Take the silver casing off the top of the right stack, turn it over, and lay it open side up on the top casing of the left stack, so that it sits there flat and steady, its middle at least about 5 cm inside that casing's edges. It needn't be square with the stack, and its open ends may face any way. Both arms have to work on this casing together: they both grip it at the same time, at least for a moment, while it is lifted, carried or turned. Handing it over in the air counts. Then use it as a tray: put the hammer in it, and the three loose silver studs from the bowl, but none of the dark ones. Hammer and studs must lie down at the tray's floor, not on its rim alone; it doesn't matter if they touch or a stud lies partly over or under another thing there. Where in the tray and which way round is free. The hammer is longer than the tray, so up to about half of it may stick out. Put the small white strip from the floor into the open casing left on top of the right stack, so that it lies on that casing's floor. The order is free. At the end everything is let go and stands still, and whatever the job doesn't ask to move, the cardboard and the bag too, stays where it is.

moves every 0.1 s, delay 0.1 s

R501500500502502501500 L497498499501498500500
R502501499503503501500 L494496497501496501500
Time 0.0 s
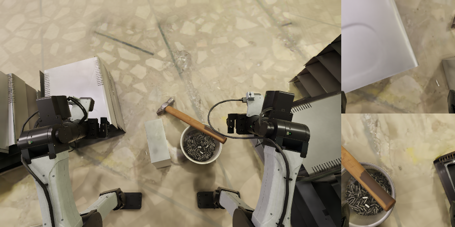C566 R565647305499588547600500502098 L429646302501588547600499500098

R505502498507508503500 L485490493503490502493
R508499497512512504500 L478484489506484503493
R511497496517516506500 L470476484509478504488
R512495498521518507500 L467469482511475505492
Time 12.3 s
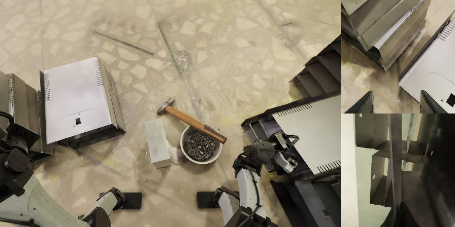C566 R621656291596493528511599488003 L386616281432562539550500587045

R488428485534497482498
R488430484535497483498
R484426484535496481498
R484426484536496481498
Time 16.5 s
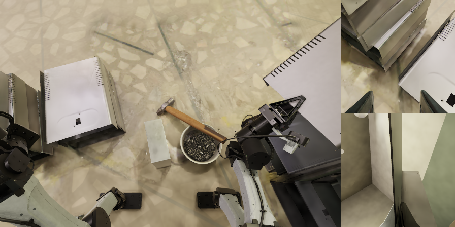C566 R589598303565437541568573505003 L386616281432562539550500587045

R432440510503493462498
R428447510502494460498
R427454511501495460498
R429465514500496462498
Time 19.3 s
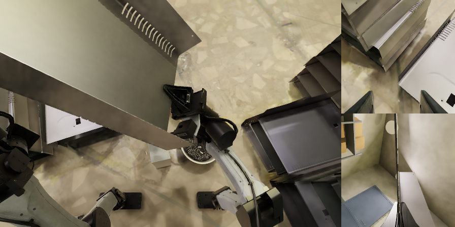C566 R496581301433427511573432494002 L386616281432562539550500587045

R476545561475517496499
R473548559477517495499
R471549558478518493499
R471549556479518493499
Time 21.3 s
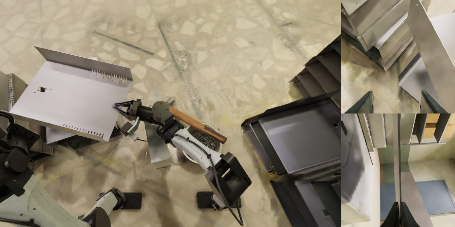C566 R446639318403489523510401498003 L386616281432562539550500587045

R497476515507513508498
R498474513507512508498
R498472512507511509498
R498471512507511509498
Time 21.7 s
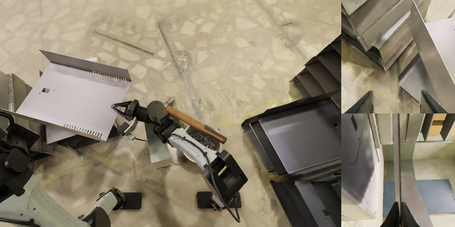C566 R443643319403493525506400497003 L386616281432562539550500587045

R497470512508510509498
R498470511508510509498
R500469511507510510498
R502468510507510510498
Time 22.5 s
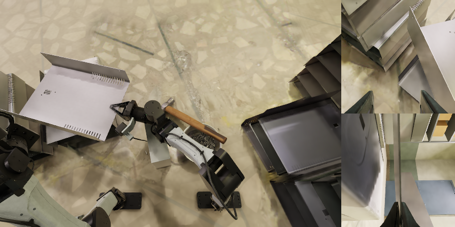C566 R441646320404497526503400497003 L386616281432562539550500587045

R504464509507509512498
R505466508507508511498
R506470507507507510498
R506473505507505510498
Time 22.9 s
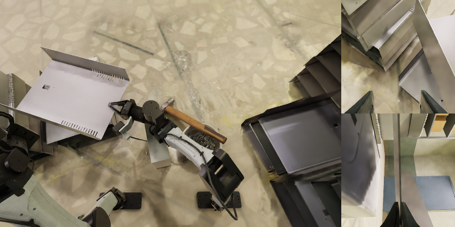C566 R440643321405495530504400496003 L386616281432562539550500587045

R506475502507503509498
R504475499508501509498
R503475496509499509498
R503474495510498509498
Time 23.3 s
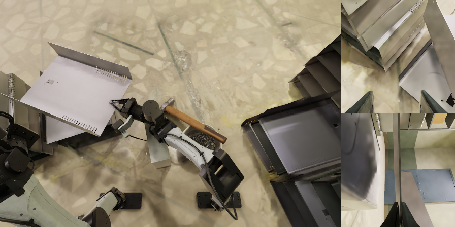C566 R441643323407495536504400497003 L386616281432562539550500587045

R503474494510498509498
R503473494510498509498
R503474495510499509498
R503474496510499509498
R503474496510500509498
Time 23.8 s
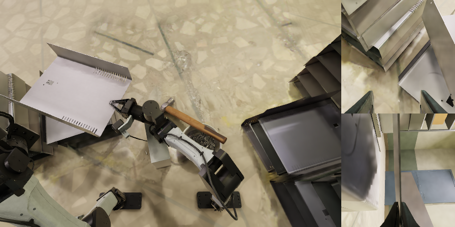C566 R441644323406495534504400498003 L386616281432562539550500587045

R503473497510500509498
R504473497510500509498
R504473498510501509498
R503473497510500509498 L501500505
R503473497510500509498 L503500510500498501500
R504473497510500509498 L506501522501496502500
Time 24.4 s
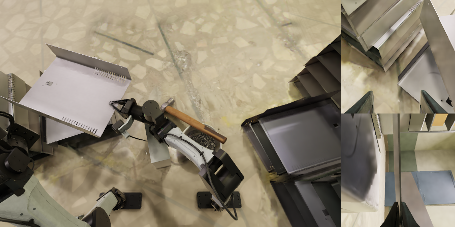C566 R441644323406495534504400498003 L386616281432562539550500587045

R503473497510500509498 L508500529502492504500
R503474497510500509498 L507499533503488505500
R503473497510500509498 L505496533505485506500
R503473497510500509498 L503494530506484507500
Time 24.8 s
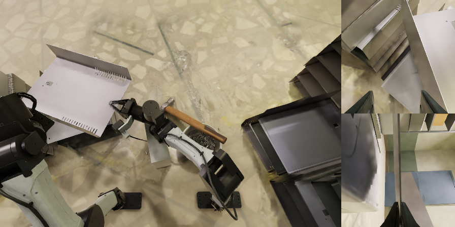C566 R441644323406495534504400498003 L392618294432562539551502586045

R503473497510500509498 L502494527506483506500
R503474497509500509498 L499498517504485503500
R503473497509500509498 L496503510502487500500
R503474496509500509498 L493511500499490496500
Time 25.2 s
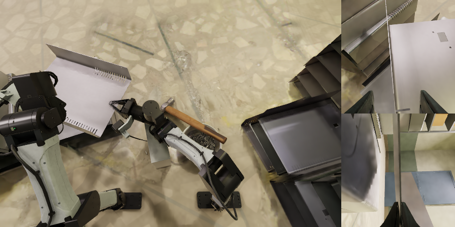C566 R441644323406495534504400497003 L394619305427559535544501590045

R503473497509500509498 L493514496498493494500
R503473497509500509498 L494510494498495495500
R503473497509500509498 L495511495498497494500
R503473496509500509498 L496512497498498494500
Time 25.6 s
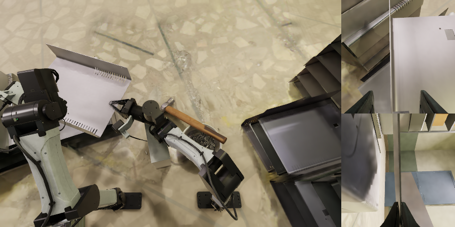C566 R441644323406495534504400498003 L393623307428563529538500592045

R503473497509500509498 L496513498498498494500
R503473497510500509498 L496513498497499494500
R503473497509500509498 L497512499497499495500
R503473497510500509498 L497513499496499495500
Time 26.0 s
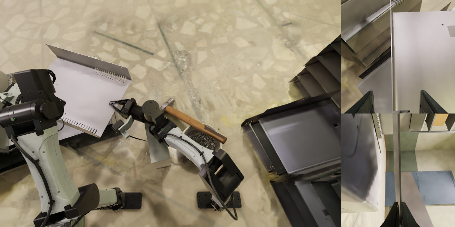C566 R441644323406496534504400498003 L392625306432567529538499593045

R503473497510500509498 L497513499496499495500
R503473497510500509498 L497514498496499495500
R503473497510500509498 L497511497497499496500
R503473497509500509498 L498508497497499498500
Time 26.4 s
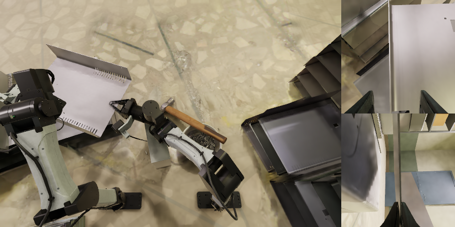C566 R441644323406496534504400498003 L392628307435570528538499593045

R503473497509500509498 L498506497498499499500
R503473497509500509498 L498504497
R503473497509500509498 L498504497
R503473497509500510498 L498501497
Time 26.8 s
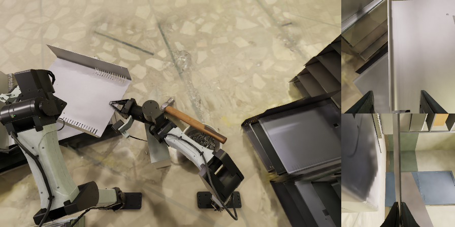C566 R441644323406496534504400498003 L392630307436572527538499592045

R503472497510500510498 L498501497
R503472497510500510498 L498501497
R503471497510500510498 L499501498
R503470497510500510498
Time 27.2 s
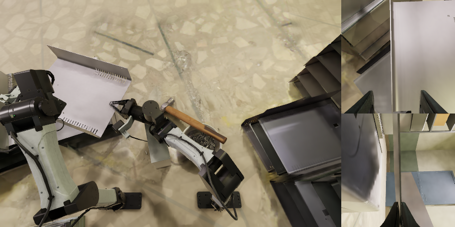C566 R441644323406496534503400498003 L391630307436572526537500593045

R503471497510500510498
R503470497510500510498 L500499499500499500460
R503471497510500510498 L500499499500499500460
R503470497510500510498 L500499499500499500475
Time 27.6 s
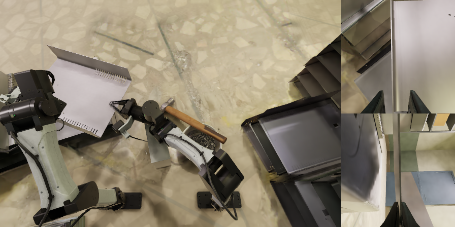C566 R441644323406496534503400498003 L391630306436572526537500593014

R503470497510500510498
R503470497510500510498
R503470497510500510498
R503470497510500510498 L500498501
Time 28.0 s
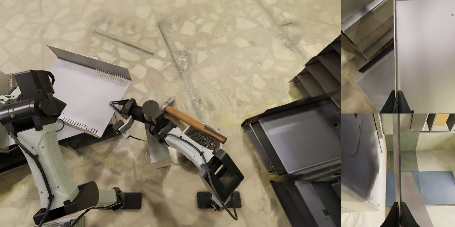C566 R441644323406496534503400498003 L391630306435572525536500593002

R503471497510500510498 L500498501
R503471497510500510498 L500498501
R503470497510500510498 L500498501
R503470497510500510498 L500498501
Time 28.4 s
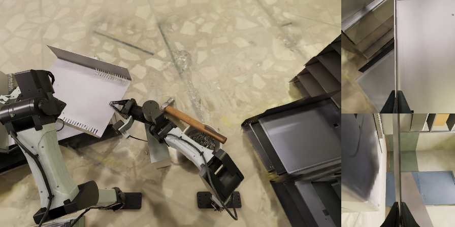C566 R441644323406496534503400498003 L391630306436572525536500593002

R503471497510500510498 L500498501
R503470497510500510498 L500498501
R503470497510500510498
R503471497510500510498 L500498501
R503471497510500510498
R502471497510500510498
R502471497510500510498
R501480498507500507498 L500497503502500501498
R500489499505500505498 L499495504504500501498
R498504500501500501498 L498491506507499502498
R496519500497500497498 L497487508510497502498
R496527501495500494498 L496483510513497503498
R496535501493500492498 L495478512516496504498
R496535501493500492498 L495474512519496504498
R496534501493499492498 L495470513521495504498
R496534501494499492498 L494466514524495505498
R496534501494499492498 L494462515526494505498
R496535501493499492498 L492459516529494506498
R496535502493500492498 L491455518531493506498
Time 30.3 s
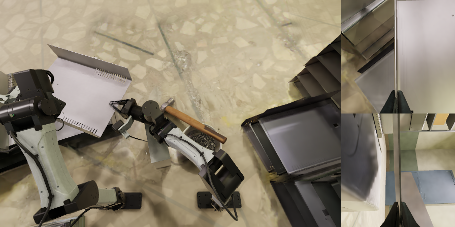C566 R441644323406496535503400498003 L391630306435572526536499593002

R496535502493500492524 L488454519532493506498
R497534501493499493524 L486454519532493507498
R501535500493499492540 L484454520532493507498
R504542499491500490529 L483454521533493507498
R517541496490501490520 L483456521533492507498
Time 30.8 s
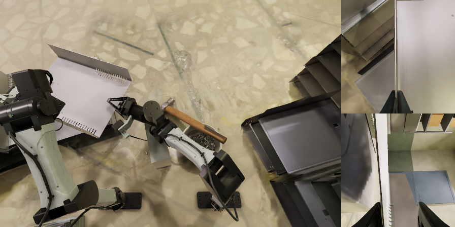C566 R441641322406492534506400495044 L390629306435572526537500593002

R527538493490501491506 L484459522533492506498
R535533490490501491500 L488464520532492506498
R539530492491502492500 L491468518532492506498
R531533492487506491500 L494469516532492506498
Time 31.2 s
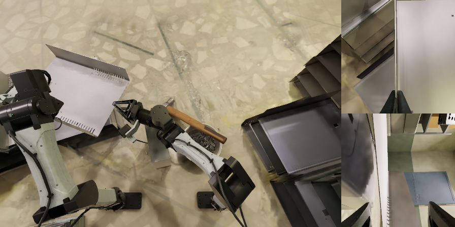C566 R447641318406493533506400495056 L388631307435571526536499593002

R521537490482510490500 L496465511534491507498
R510542489477515489500 L498458509537490508498
R505549490472520487500 L497454509539489509498
R501555491470523487500 L497453510540489509498
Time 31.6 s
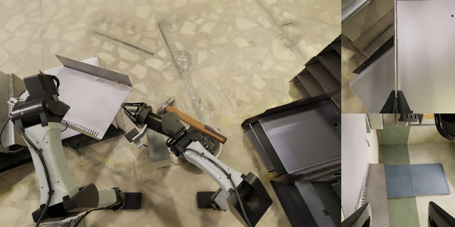C566 R457633311409490541509401496056 L388640307436574521536504593002

R503560496469526486500 L497456511539488509498
R504564499469529486495 L496460511537488509498
R505565499470530487495 L496461511536488508498
R505562498472531489495 L495462511535488508498
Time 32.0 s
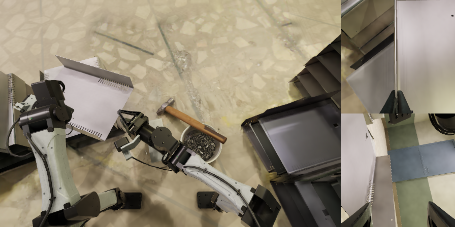C566 R455633304418498557512401512053 L390643306435572523535502594002

R507556497474532491500 L495464510533488507498
R508550497477532493500 L495465509530489507498
R507549496479533494500 L494466508527490506498
R506555496480533495500 L494468506524491506498
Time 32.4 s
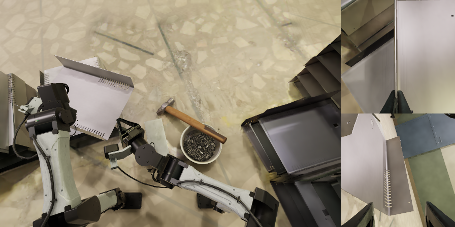C566 R454636298433506574521406527050 L391645306434571524533500594002

R504563495481532494500 L495471505522492505498
R505569494482532495495 L495477503518493505498
R506567493484532496495 L497482500515493504498
R507566492486531499500 L498492496508495502498
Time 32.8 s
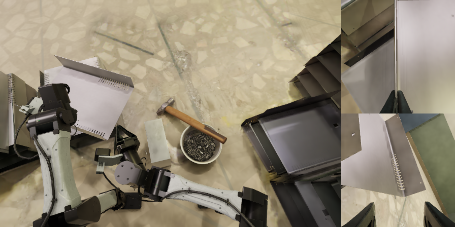C566 R452641293451514586537414535047 L391646306433571524533499594002

R510556496490524495500 L498491496508495502498
R513548501494517491500 L498491496508495502498
R513540505496511488500 L499491496508495502498
R510535504497508486500 L498491496508495502498
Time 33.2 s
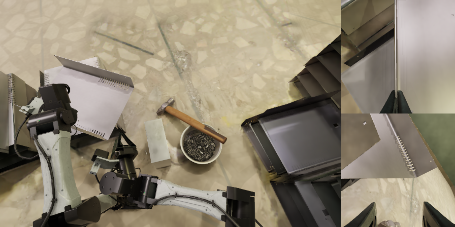C566 R452648290465518592550421535046 L391646306433571524533500594002

R507535503498505485500 L498491496508495502498
R505535503498504484500 L498491497508495502498
R504534502498503484500 L498491500508495502498
R505528501498502486500 L498491502508496502498
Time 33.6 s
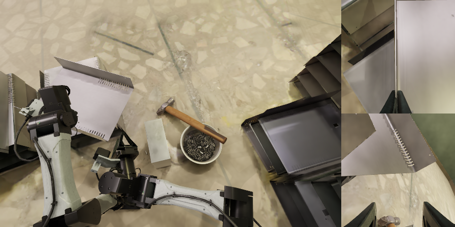C566 R453649291470518594553421532046 L391646305433570523532499595002

R505519500498501490500 L498491503507497502498
R505510500499500493500 L498491504507498502498
R503506500500500496500 L498491506506498502498
R502504500 L498492506506499502498
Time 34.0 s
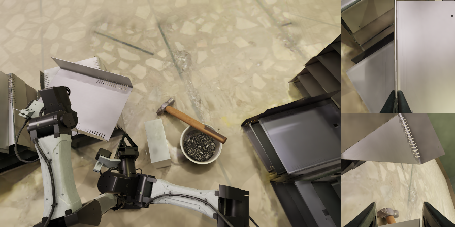C566 R454656292474523594545417533046 L391646304432570522530498596002

R501503500 L498492506506499501498
R501501500 L498492506506499501498
L498492506505499501498
L498492506505500501498
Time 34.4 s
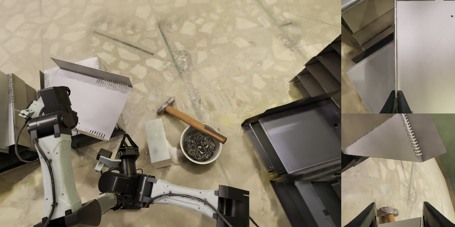C566 R454657291474523594543416533046 L391646304432570522529498596002

L498492506505500502498
L498492505504500502498
L499494504503500501498
L499495502
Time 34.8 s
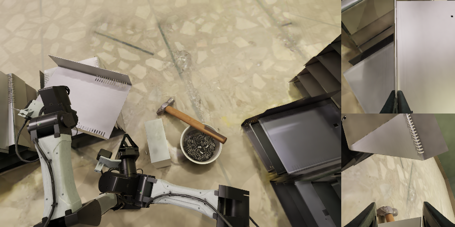C566 R454657291474524594542416533046 L391645305431568524529495596002

L500496500
L500496500
L500496500
L500497500
L500497500500501500498
L500497499499502500498
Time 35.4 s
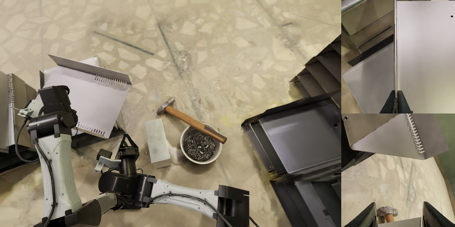C566 R454657291474523594542416533046 L391645305431568524529495596002

L501498499498502500498
L501502497495503499498
L502506496493503499498
L503511494491503498498
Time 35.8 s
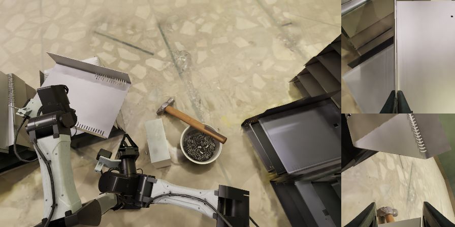C566 R454657292474523594543416533046 L391643305431567526529494595002

L504515492489504497498
L504518491488504497498
L504520491487504496498
R499502502498500502500 L505524490485504495498
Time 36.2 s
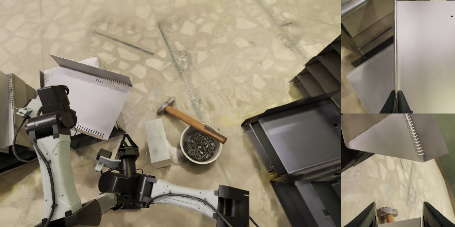C566 R454657292474523594543416533046 L391644304431568524531498595002

R497504504497500504500 L506527488483504495498
R493510508494499509500 L508535484478505493498
R489515511491498514500 L510542480473506492498
R486521512488499519500 L510546477470507491498
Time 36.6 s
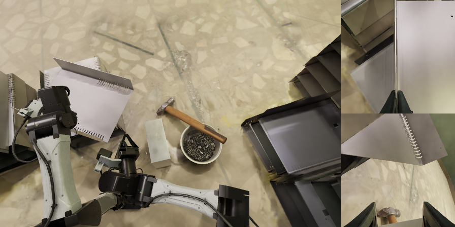C566 R454657292473524593546418535046 L391645303432570522532501595002

R483527510486499523500 L511550474467507490498
R482531504485500524500 L511551474467507490514
R483533501484501525500 L510552475467507490505
R486531498484503526500 L510550475467507490526
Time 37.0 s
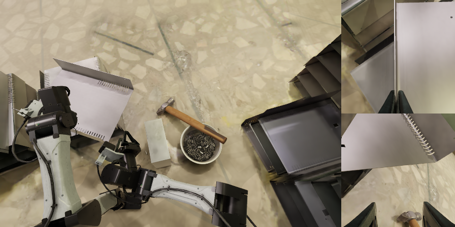C566 R452661295469527591560432541046 L391645303432570522532501595004

R488531498485505527500 L510552471465508489521
R492533498485507526500 L513546471464508491522
R495536498484509525495 L515541470464508493508
R499538499483511523495 L520528469464509498500
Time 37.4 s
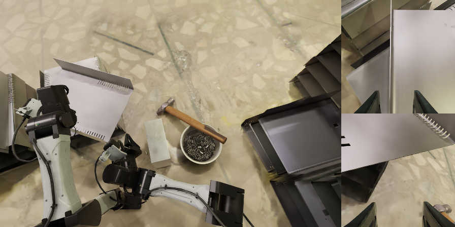C566 R450668295467532589578457545045 L391642305430567525531497595035

R502540500483513521500 L523521467463508503500
R506545503482516516500 L524518461463509505500
R510551505480518511500 L519518454462510506500
R512551508479520506500 L509529443461512503500
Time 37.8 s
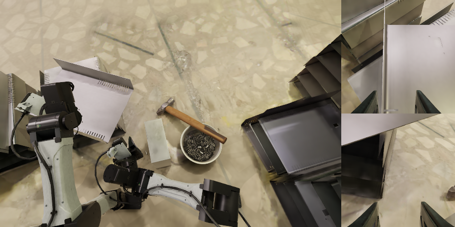C566 R450675294469536588590480540041 L395634306426560530534495594037

R512546509479522504500 L501539437460516500500
R509533505484516502500 L501551449458515497500
R512535502484517498500 L496564455457517494500
R512529499488512496500 L501571476456516491500
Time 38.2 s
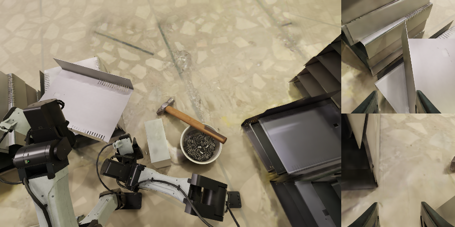C566 R453687297484551585597493523041 L395623291421550535537493593037

R509523500491508496500 L503576484455515490500
R513528500489511495500 L503575481458518488500
R510523501491509495500 L504575481459516487500
R507520501493507495500 L506573481460514487500
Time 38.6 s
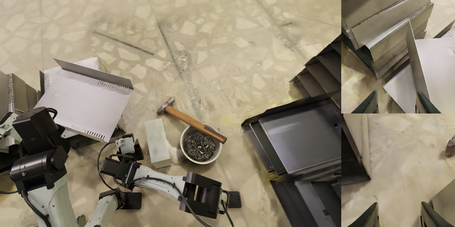C566 R454691298492557582599494514041 L391625287421550536540497592037

R512527498491511494500 L504573481464517486500
R510523498492509495500 L504576484463516485500
R508521498493507495500 L507576485462515485500
R510517498495504494500 L514572495463516485500
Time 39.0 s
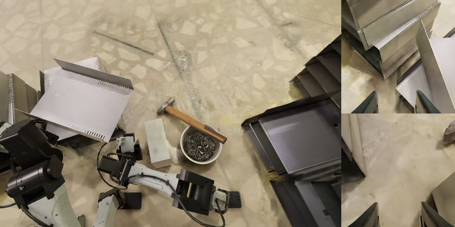C566 R455695298499561579600495506041 L388626282421549537541498591037

R508512499496503495500 L514575497463514484500
R506511500497502495500 L513575495463513484500
R505510500497502496500 L513576494463512484500
R508520499494508495500 L505574482467513484500
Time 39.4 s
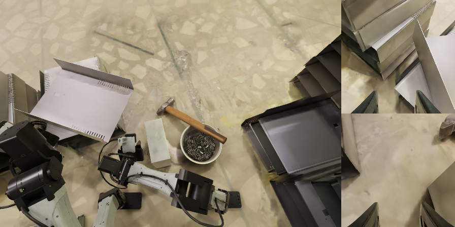C566 R457696297501563578600493504041 L389627283423551539546500589037

R513527494494514496495 L493556471478511488500
R516530490495518498495 L486534464490509492500
R518524489497515498500 L495514474497510496500
R518516488500512500500 L500508485499512498500
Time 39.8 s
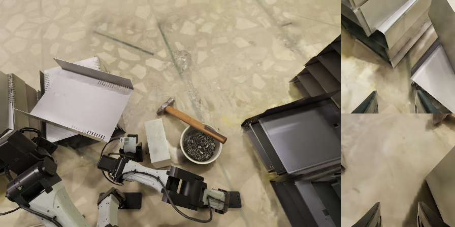C566 R458703297510566574599491494037 L382638278428561534547507588037

R514509489503509502500 L501514492497511497500
R512507488504506502500 L499519490495509495500
R512509487505505500500 L501520491495508495500
R511506490506504499500 L504520492495507495500
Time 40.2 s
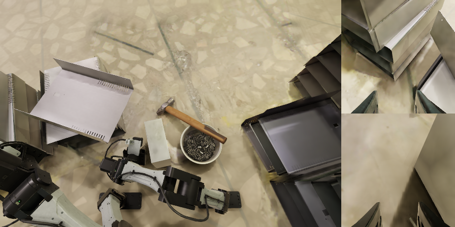C566 R462707295518567572598494482037 L378632273425552541550502587037

R509503493506503499500 L506522493495507494500
R509502496505502498500 L508525494493506493500
R510503495506501497500 L509527494492505492500
R510503494507500497500 L509529494492505491500
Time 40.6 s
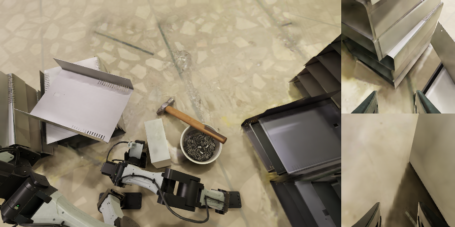C566 R463709293519566573597497478037 L375629272424546545551501586037

R511503492507500498500 L508529492492504491500
R509502492508500499500 L508529492492503491500
R505498496507500500500 L510530494492503491500
R503494498506500500500 L511531495491503490500
